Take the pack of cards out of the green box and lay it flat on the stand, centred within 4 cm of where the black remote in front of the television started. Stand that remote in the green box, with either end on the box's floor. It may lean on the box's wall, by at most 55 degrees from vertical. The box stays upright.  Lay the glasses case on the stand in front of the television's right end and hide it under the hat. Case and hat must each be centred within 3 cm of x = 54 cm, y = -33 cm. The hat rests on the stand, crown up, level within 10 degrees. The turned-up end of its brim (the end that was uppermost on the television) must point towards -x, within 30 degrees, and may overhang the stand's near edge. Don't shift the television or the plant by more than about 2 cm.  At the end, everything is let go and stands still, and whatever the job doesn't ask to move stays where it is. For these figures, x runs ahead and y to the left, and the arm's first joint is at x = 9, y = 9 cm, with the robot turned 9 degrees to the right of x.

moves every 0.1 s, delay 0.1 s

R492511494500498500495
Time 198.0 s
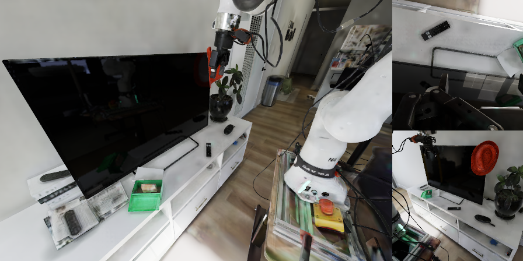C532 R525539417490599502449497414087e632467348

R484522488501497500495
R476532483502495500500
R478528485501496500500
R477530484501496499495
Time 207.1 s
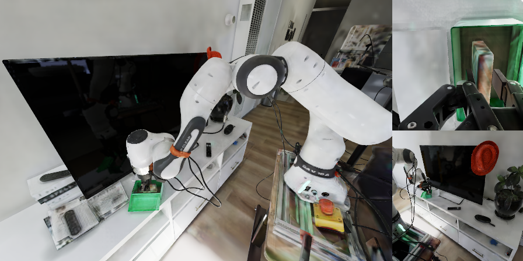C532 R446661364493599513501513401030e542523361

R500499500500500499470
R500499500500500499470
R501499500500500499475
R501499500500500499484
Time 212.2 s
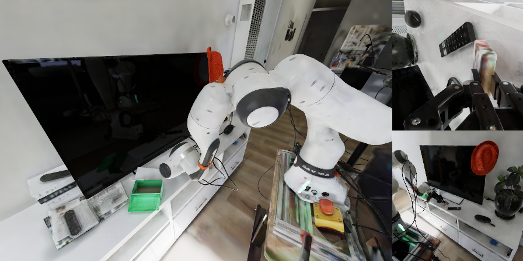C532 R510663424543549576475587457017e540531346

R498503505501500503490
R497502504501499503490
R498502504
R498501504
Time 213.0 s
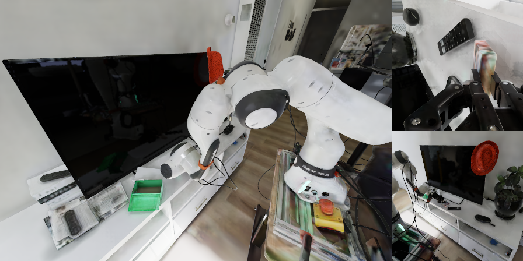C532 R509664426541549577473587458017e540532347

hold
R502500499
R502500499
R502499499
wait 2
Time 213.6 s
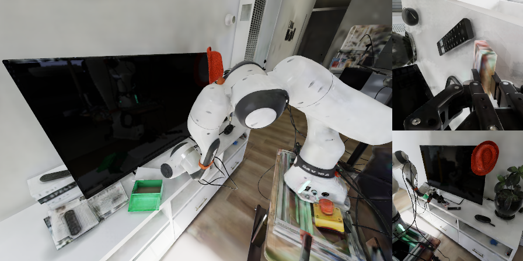C532 R509664426541550577473587458017e540532347

hold
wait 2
R500499499499500500516
R500499499499500500516
R500499499500500500516
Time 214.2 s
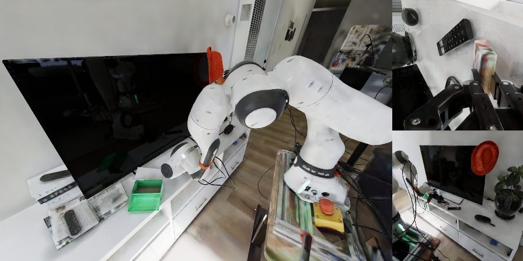C532 R509665426541550577473587458021e540532347

R500499499500501500507
R495498492
R491498484
R488495480498503502500
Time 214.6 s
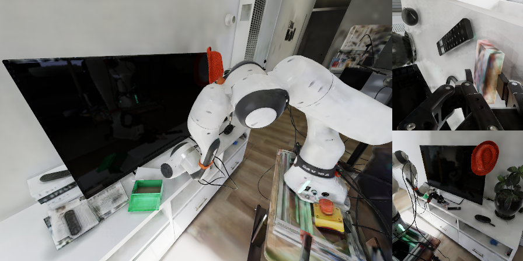C532 R509664425541550576473587458033e540531347

R488493478497505503500
R492488482494511507500
R495484487492516510500
R500481492490520513500
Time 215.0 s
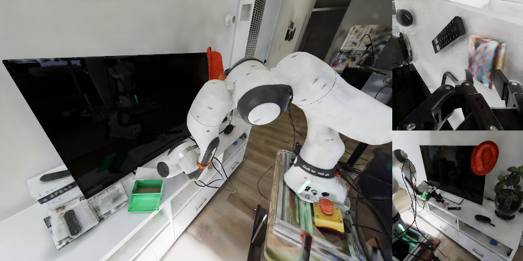C532 R505662420540555573467584456033e541528347

R504481496487522515500
R509484500486522516500
R512486502485522517500
R517490506485522517500
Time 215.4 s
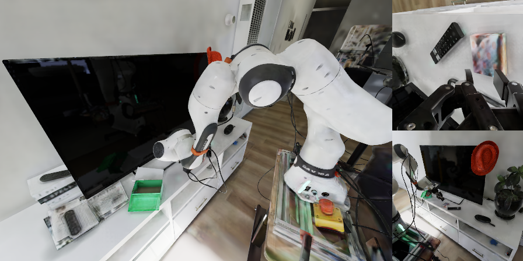C532 R504656421544567560447573457033e543519354

R519493509485522518500
R523496514485521518508
R525498518485521518508
R526499520485521517510
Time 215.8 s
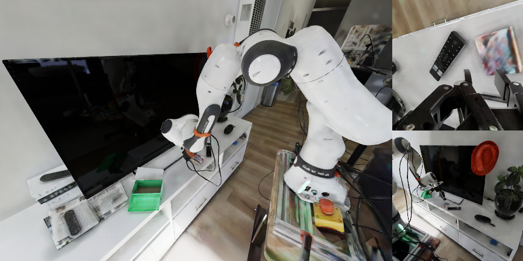C532 R509654428541582541427556461038e549509365

R525498521484520517500
R523498521484520517508
R521497522485519517500
R520496522485519517507
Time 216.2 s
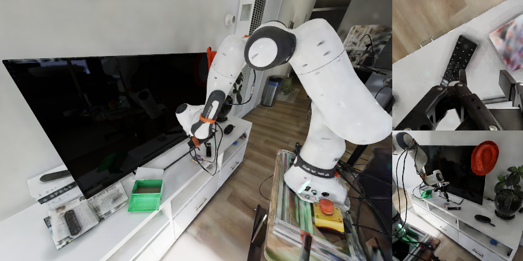C532 R517654437532592522411537473047e556503377

R520496522485518517500
R513497513489513513500
R511498513490512512500
R508499510491511511500
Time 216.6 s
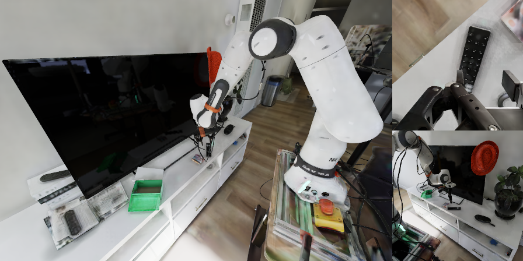C532 R524652445520598507403521486053e565499389

R507500509491510511500
R505500507493507508500
R505500507493506507507
R503500505494506507507
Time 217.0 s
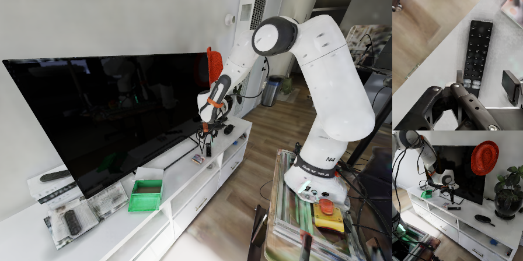C532 R528652449511599498401511496055e571498395

R502500505494506507505
R503500505494505507500
R503500505494505506500
R503500505495505506500
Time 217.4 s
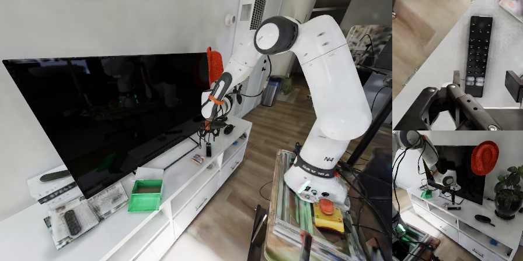C532 R529652451506600495400506501060e574498398

R502500505495505506500
R500500503496503505500
R499501501496502504500
R498501499497501503500
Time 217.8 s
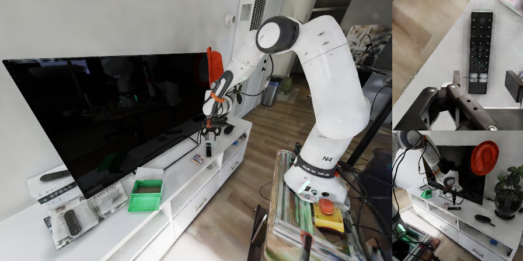C532 R531651453502600492400502505060e577497401

R496501498498501502500
R496501497
R496501497
R497501498
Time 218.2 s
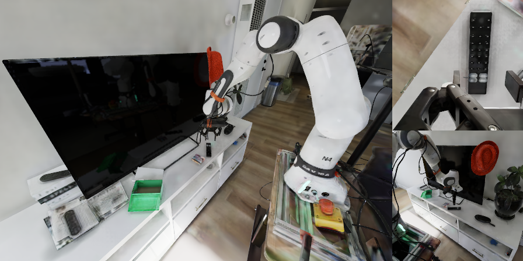C532 R530651453500600491400501506060e577497401

R499501500
hold
hold
hold
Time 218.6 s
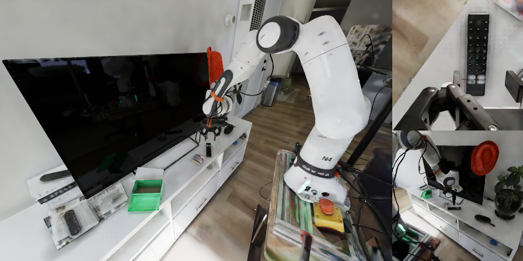C532 R530651453499600490400500506060e577498401

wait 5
R499513509
R499524517
R498534520
R497539520
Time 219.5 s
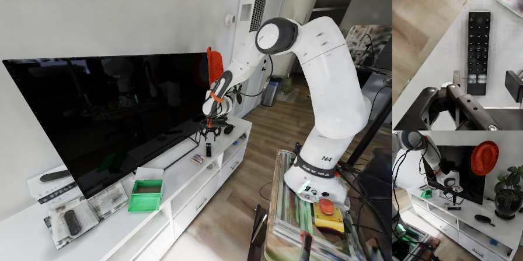C532 R530653454499599490400500506060e577499403

R496532515
R495530511
R494526507
R495523506
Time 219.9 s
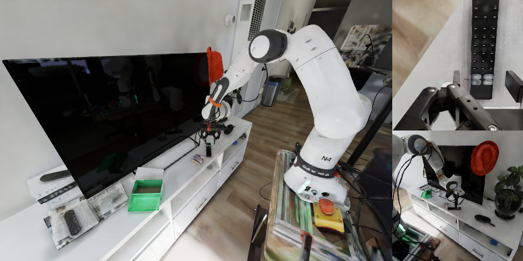C532 R531662457500599489400501506060e575506407

R495517505
R495516505
R495514504
R496514504
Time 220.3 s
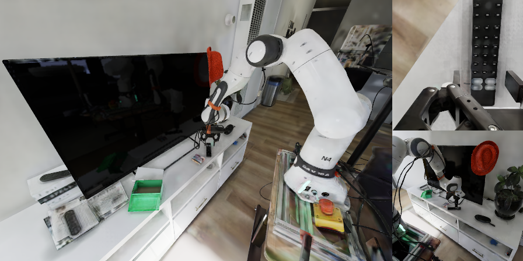C532 R530667457500599489400501506060e573510409

R496514503
R496515503
R496515503
R496512504
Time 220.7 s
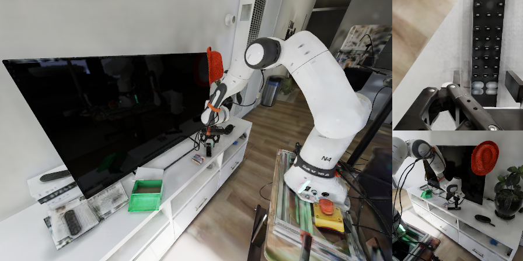C532 R530670457500599489400501506060e572512409

R496509504
R496506505
R497505504
R497504504
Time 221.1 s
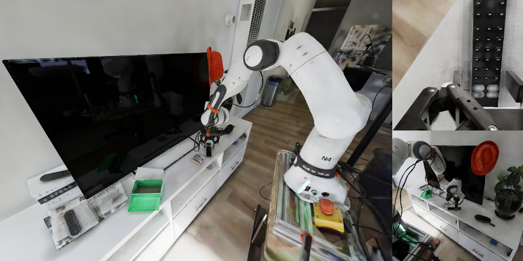C532 R530671457500599489400501506060e572513410

R498504503
R498504502
R499502501
hold
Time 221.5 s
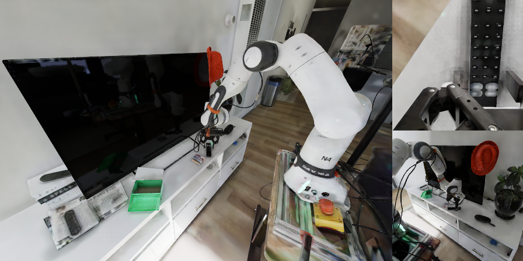C532 R529672458499599490400500506060e572514410

hold
hold
hold
R500499499500499500460
R500499499500499500460
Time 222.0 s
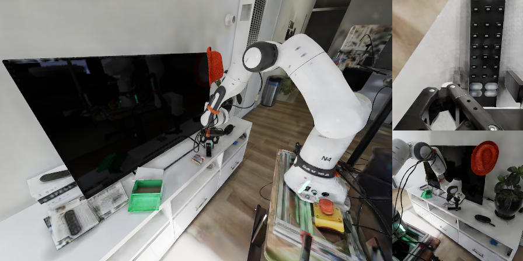C532 R529672458499599490400500506056e572515410

R501498500500500500460
R501498500500500500460
R503499499499500499464
R503499499499500499464
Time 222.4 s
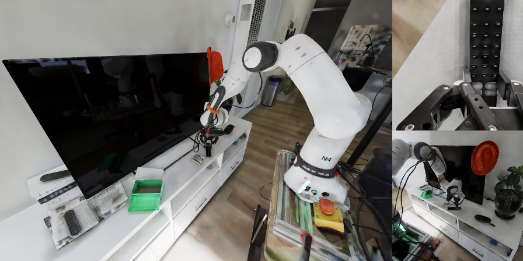C532 R529672458499599490400499505036e572515410

R500480496500500499464
R496461493
R486449482502499499490
R479442471503499499490
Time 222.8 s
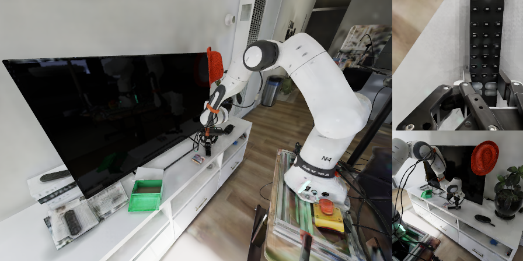C532 R526667458498600491400498504036e571511407

R475450461504500498490
R476461457504500497490
R478471458504500497490
R488480470503501497490
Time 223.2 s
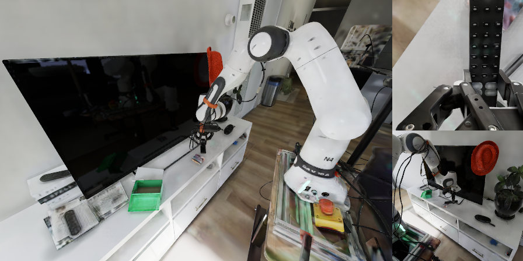C532 R515656447498600495400498502036e569503399

R488483474504501498490
R486483476505501498490
R480482473506500498490
R482483476506500499490
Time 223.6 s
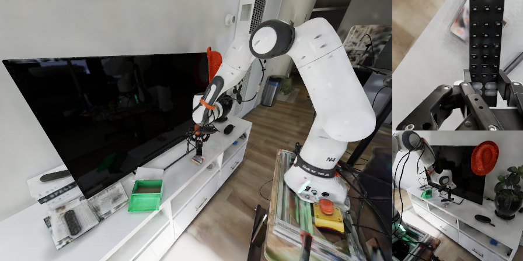C532 R509653440499600497400499502036e566500392

R479482474506500499490
R479482474506500499490
R476481472506500499490
R481483477506500499490
